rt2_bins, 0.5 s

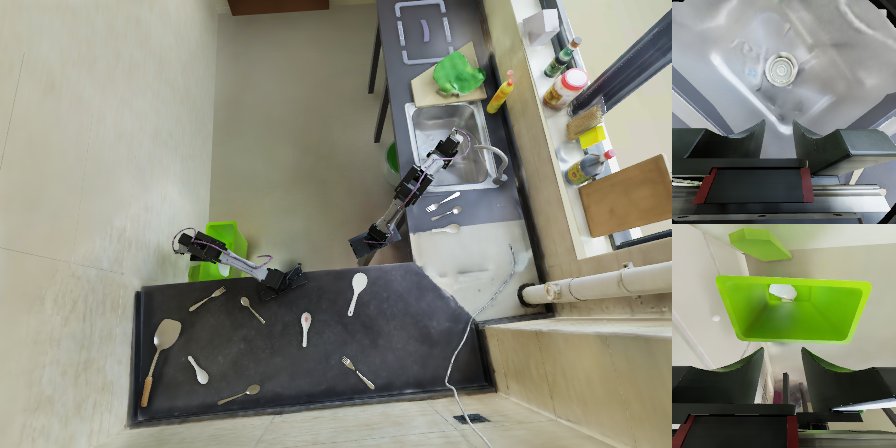R -342 -537 -239, -13 -26 -96, -90 43 0, 59. L -220 683 45, -30 56 -77, 88 48 0, 44. Camera 242 -78 1632, -23 11 -97, 42 91 0

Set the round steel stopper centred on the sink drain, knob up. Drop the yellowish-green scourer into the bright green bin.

1 128 128 128 128 128 128 78 128 128 128 128 128 128 125
